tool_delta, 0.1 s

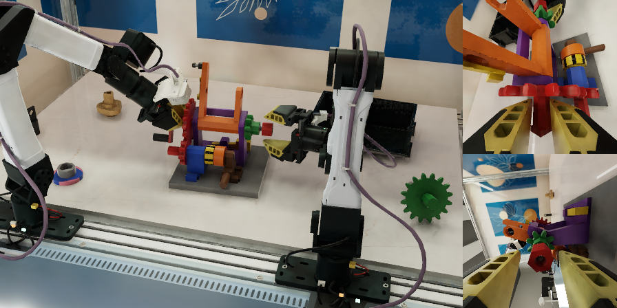R 82 638 1150, -90 2 44, -2 100 -8, 55. L -112 635 1190, 72 68 15, -18 39 -90, 22. Camera 756, 0 52 85, 100 0 0

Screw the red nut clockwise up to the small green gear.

R500500500500500500460 L500500500500500500478
